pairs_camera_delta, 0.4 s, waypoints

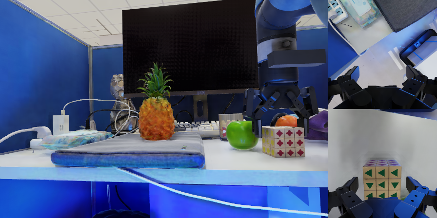R 247 53 442, 3 100 -3, -100 3 2, 85. L -323 -223 385, 5 100 -3, 73 -5 -68, 85. Camera 91, -3 -100 3

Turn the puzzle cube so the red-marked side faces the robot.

R: position x=+0 y=-30 z=+1 rotation rx=+0.1 ry=+0.0 rz=+0.0 grip=+1 | L: position x=+0 y=+0 z=+0
